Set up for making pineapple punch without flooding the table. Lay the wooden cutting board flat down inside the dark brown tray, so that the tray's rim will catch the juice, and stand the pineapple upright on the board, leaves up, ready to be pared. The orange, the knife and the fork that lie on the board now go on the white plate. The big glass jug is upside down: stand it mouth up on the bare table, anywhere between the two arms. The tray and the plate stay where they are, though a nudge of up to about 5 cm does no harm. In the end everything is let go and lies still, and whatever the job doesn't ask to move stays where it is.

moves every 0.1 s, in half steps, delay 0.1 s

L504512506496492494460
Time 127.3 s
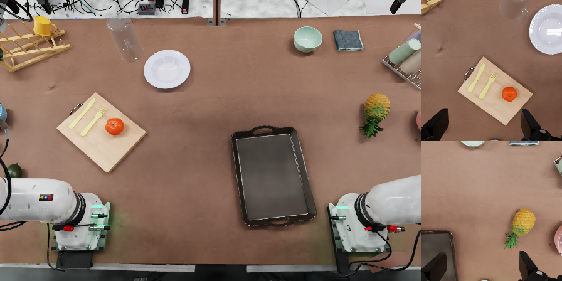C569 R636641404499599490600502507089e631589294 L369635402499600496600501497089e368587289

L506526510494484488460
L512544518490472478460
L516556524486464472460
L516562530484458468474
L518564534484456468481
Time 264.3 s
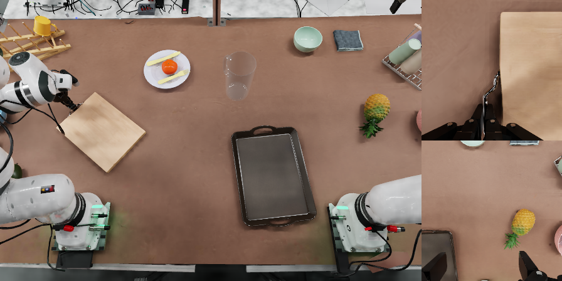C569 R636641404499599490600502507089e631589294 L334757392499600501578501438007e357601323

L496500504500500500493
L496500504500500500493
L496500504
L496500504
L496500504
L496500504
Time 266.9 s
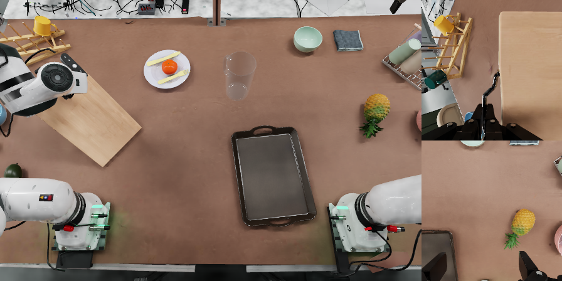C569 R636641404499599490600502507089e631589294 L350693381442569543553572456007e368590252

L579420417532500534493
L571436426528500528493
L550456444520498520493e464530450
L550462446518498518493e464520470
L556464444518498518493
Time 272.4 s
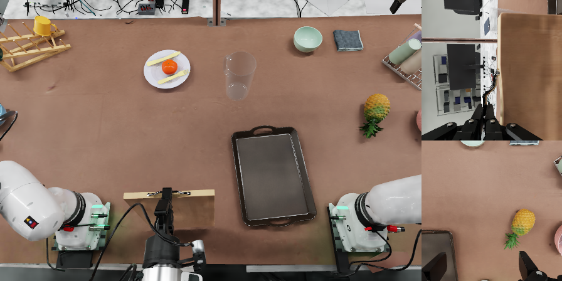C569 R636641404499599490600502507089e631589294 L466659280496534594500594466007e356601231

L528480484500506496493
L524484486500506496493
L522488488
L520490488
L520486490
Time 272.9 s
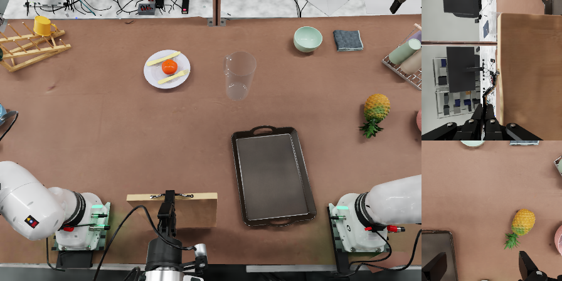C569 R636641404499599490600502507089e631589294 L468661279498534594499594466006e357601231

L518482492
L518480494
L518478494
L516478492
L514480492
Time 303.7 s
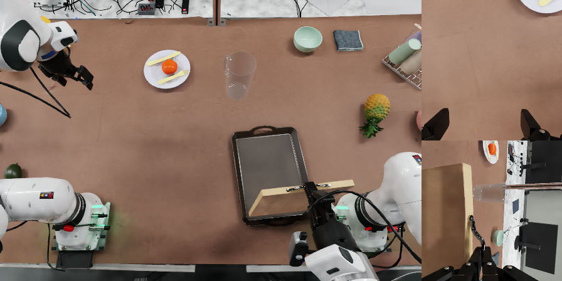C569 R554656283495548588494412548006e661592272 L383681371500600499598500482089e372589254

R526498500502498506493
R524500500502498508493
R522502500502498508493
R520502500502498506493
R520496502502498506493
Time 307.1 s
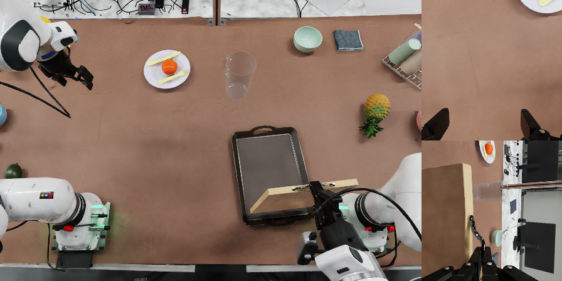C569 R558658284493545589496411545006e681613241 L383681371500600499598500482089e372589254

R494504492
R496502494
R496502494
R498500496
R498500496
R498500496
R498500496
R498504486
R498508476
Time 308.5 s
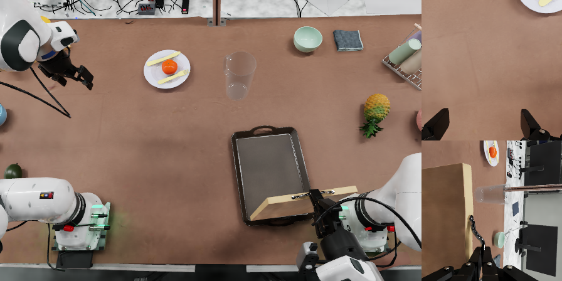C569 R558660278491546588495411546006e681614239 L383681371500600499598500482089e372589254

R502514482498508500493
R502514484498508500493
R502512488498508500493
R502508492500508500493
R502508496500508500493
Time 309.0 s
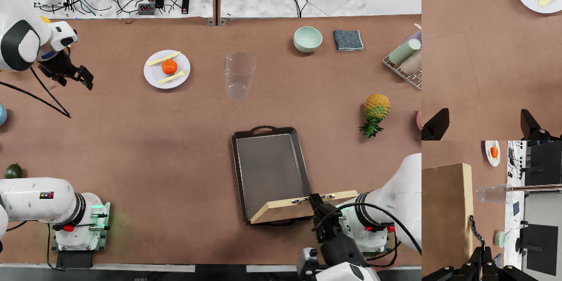C569 R558660276491547588495412546006e680614238 L383681371500600499598500482089e372589254

R502508498500508500493
R502508498498508500493
R502506498498508500494
R500506498498506500493
R498504498
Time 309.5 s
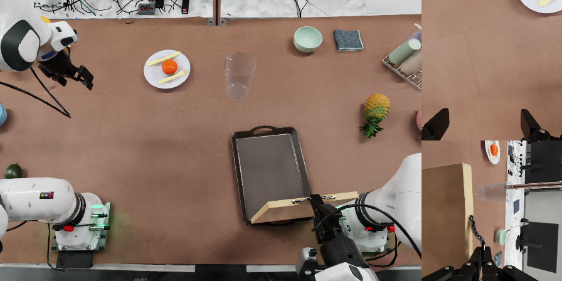C569 R558661276493547588496412547006e679613238 L383681371500600499598500482089e372589254

hold
hold
R500494504
R500494504
R502492506
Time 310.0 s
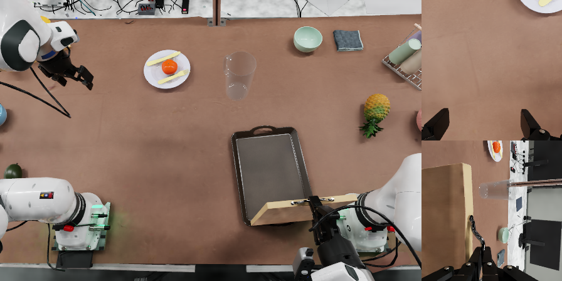C569 R558662275495548588496412548006e677610239 L383681371500600499598500482089e372589254

R500492506
R502494504
R502496504
R502498502
R502498502
R502516504
R502536506
R502548506
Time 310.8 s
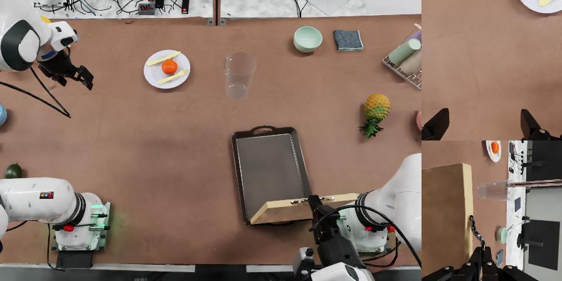C569 R558662275495547588496412547006e677610239 L383681371500600499598500482089e372589254

R500556504
R500558500
R498556498
R496554508
R496552520492500500493
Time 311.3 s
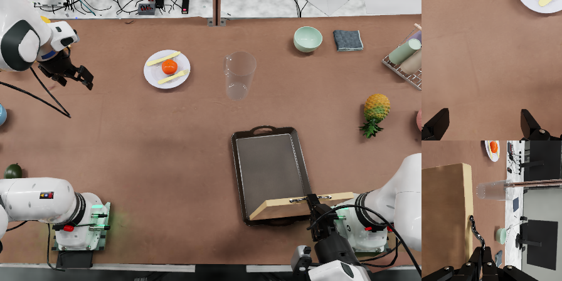C569 R558667277494545589497411545006e677611238 L383681371500600499598500482089e372589254

R494550548486500498493
R492546572480502498493
R492538570480500498493
R495540578476500498493
R495544582474498498493
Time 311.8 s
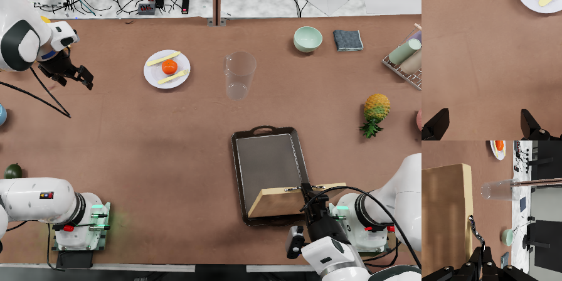C569 R557670286495551586497414551007e676609240 L383681371500600499598500482089e372589254

R495548590472498498493
R496544570476498498493
R496550570476496498493
R496552572476496498493
R495558580472494500493
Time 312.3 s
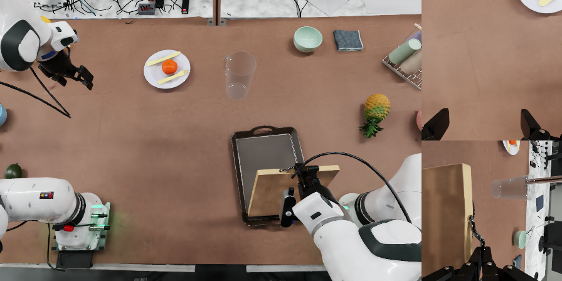C569 R555674301497563578497422563007e675607242 L383681371500600499598500482089e372589254

R496552562476494500493
R496558560476496500494
R494562560476496498493
R492570570472496498493e450458522
R492562554476496496493e452460524
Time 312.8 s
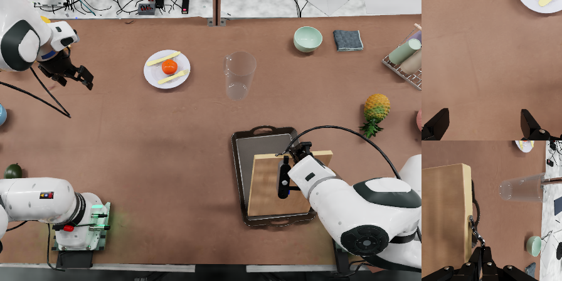C569 R555679314495573568496431573007e672605243 L383681371500600499598500482089e372589254

R490570554474496496493
R486576552472496494494
R484584558470496494494
R486576542476496494494
R486582542474496494494
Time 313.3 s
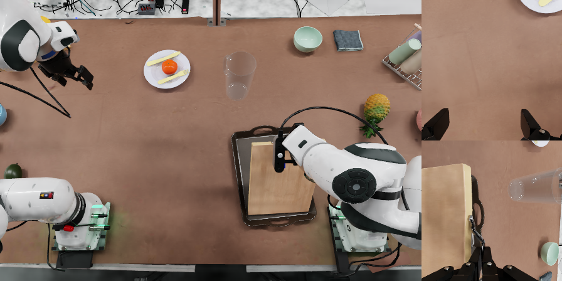C569 R554687327495582558496442581006e664598247 L383681371500600499598500482089e372589254

R484588540472496494494
R482596546468496494494
R484582532472496494494
R482588532472496494494
R480594532470496494494
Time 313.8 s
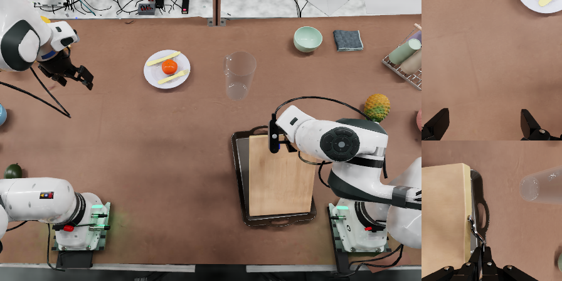C569 R554697338496589546494454588006e653592255 L383681371500600499598500482089e372589254

R478602538468496496494
R482588526474498496494
R482594524472498496494
R480598522470498496493
R480606524466498496494
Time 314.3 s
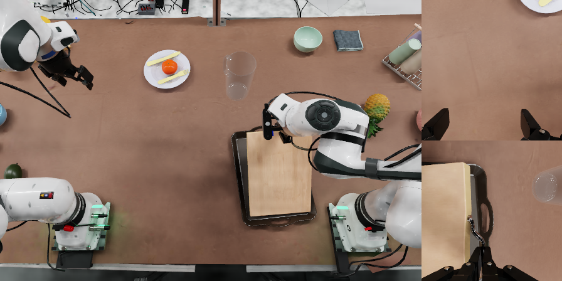C569 R553709346497594534492465594006e640587268 L383681371500600499598500482089e372589254

R482590514472498498493
R482596514472498498493
R480600510470498498493
R480608512468498498493
R480590504474498498493
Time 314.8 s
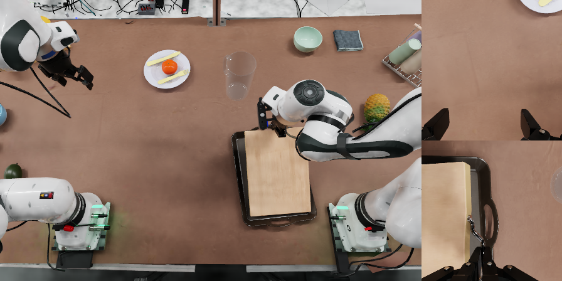C569 R553722353499598519491481598007e626587280 L383681371500600499598500482089e372589254

R480596504476498498493
R480600502474498498493
R482590498476500500493
R484594498480500500493
R486592498486502500493
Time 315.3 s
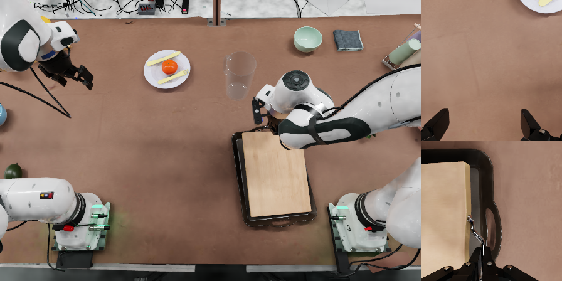C569 R552735357500600506489494599007e613590291 L383681371500600499598500482089e372589254

R488578494488502500493
R490572492492502502493
R492564490494502502493
R492558490496502504493
R492548488496502504493
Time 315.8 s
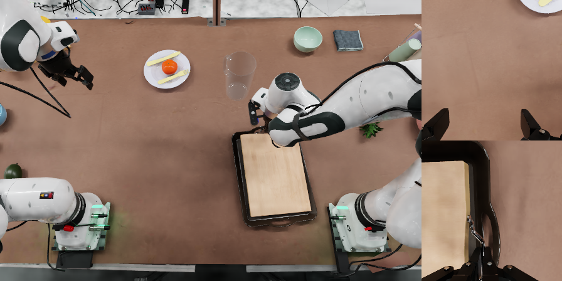C569 R552746358502600502489498599007e604594298 L383681371500600499598500482089e372589254

R492544486496502504493
R492542486496502504493
R492540484496502504493
R492542484496502504493
R492542484496502504493
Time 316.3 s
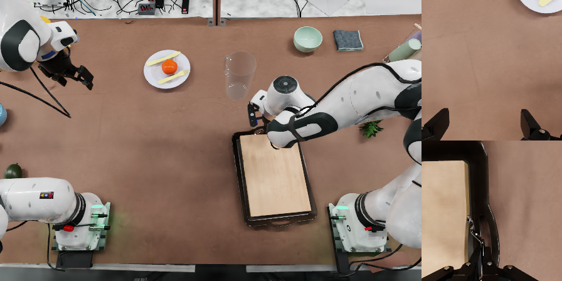C569 R552749359502600502489498599007e601596300 L383681371500600499598500482089e372589254

R494544484496502504493
R496542486496504504493
R498542486496504504493
R498540488496504504493
R500538488496504504493
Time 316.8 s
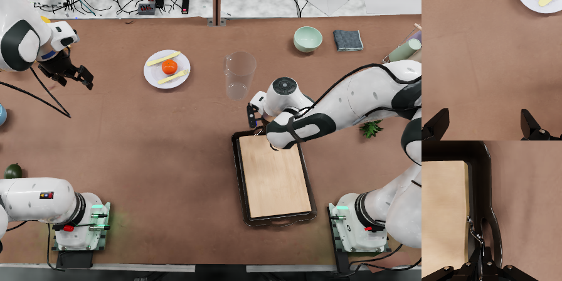C569 R551750358502600502488498599007e600597301 L383681371500600499598500482089e372589254

R500538488496504504493
R500536488496504502493
R502534490
R502524492
R498508492
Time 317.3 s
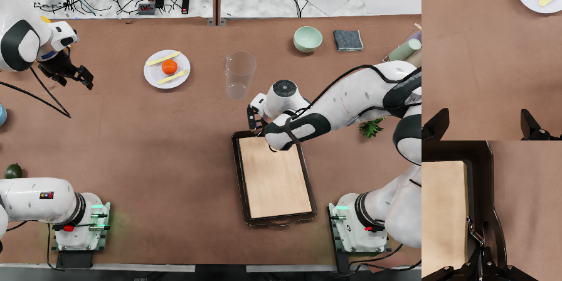C569 R551754358501600501489499599006e598598302 L383681371500600499598500482089e372589254

R498508492
R498508492
R498508492498502500514
R498508492498502500506
R498508492498502500506
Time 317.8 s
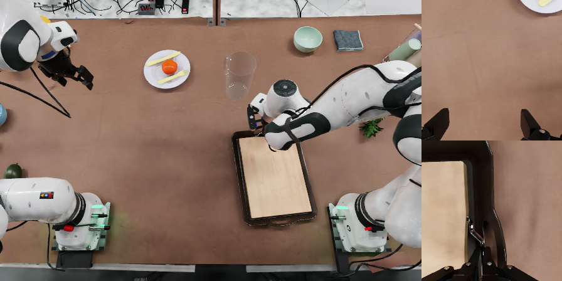C569 R551754358500600501489499599010e598598303 L383681371500600499598500482089e372589254

R502508494
R500500500500500500500
hold
R500498500
R500496498
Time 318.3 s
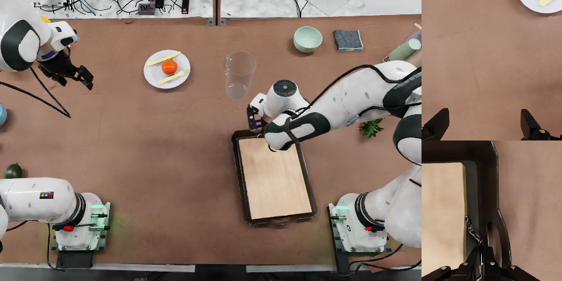C569 R550754358500600501489499599012e599598302 L383681371500600499598500482089e372589254

R502494498
R502492498
R502490496
R502490496
R502488496
R504486494
R504484494
R504482492
R504480492
R504478492
R504448492
R504418492
R510380492
R516350492500506500500
R548336490502520498540
R574334487502532498540
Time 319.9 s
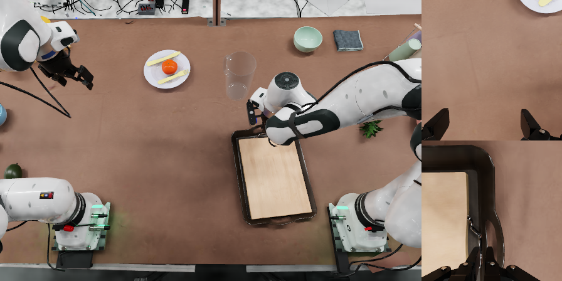C569 R549744359499600501489499599012e605594298 L383681371500600499598500482089e372589254

R572376482502528496540
R592390475502536496540
R606398473504544496540
R620394475504552496540
R630384475504556496529
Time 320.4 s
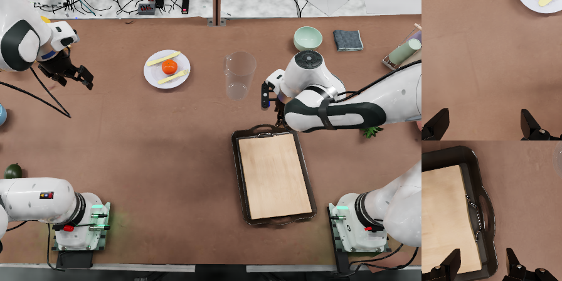C569 R560723361500600502509498600066e622588286 L383681371500600499598500482089e372589254

R634386475506558498517
R632392473506558498505
R626412471506556498500
R618428469506552498500
R596450471506542498500
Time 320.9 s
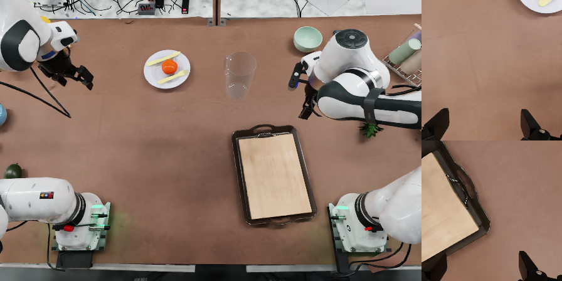C569 R581706363502600503541496591089e637586271 L383681371500600499598500482089e372589254

R594460471506544498500
R598466473506546498500
R586472473506540498500
R592474475506542498500
R596478473506544500500
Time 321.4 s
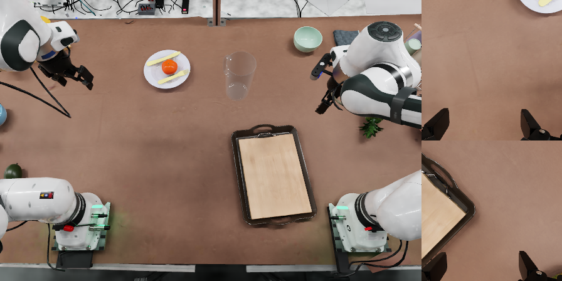C569 R596701364503600505562494578089e643588261 L383681371500600499598500482089e372589254

R582482471506538500500
R588484471506540500500
R592488471508546500500
R578490471506538498500
R584494471506542500500
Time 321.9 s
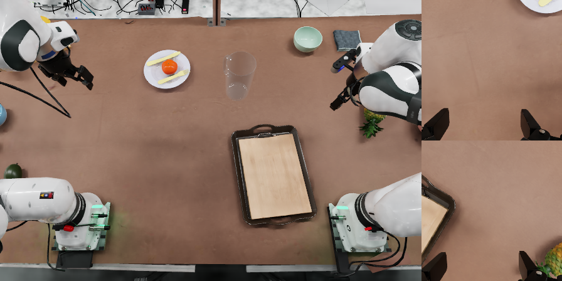C569 R611699365503600507579493562089e645590255 L383681371500600499598500482089e372589254

R588496473508544500500
R574498475506538500500
R578502477508540502500
R580508479510544502500
R568508480510538502500
